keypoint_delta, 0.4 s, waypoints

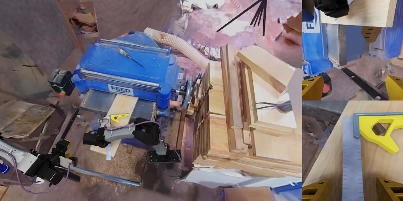R -244 1010 430, -6 69 72, 100 -1 9, 45. L -414 928 280, 37 58 73, -12 81 -58, 67. Camera 1894, 2 84 54, 100 -2 0

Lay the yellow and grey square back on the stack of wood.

R498511500495500499504499502 L500500500499504498500496503
